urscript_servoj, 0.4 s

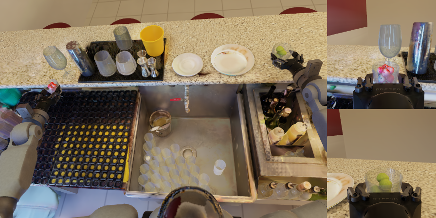R joints 12 24 -36 83 84 -29 4, 747 -406 313, 95 17 -26, 17 -98 -1, 82. L joints 37 26 14 -91 -110 6 7, 564 660 325, 96 12 -26, 13 -99 0, 59. Camera -1 -5 1088, 50 14 -86, 6 -99 -12
servoj([0.2173, 0.4150, -0.6279, 1.4506, 1.4631, -0.5020, 0.0615]) # right
rq_move(51) # right
servoj([0.6475, 0.4576, 0.2447, -1.5866, -1.9201, 0.0979, 0.1280]) # left
rq_move(107) # left

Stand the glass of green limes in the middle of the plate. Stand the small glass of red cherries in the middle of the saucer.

servoj([0.2223, 0.4122, -0.6414, 1.4527, 1.4699, -0.4911, 0.0649]) # right
rq_move(154) # right
servoj([0.6322, 0.4834, 0.2167, -1.7216, -1.9305, 0.0975, 0.0741]) # left
rq_move(211) # left
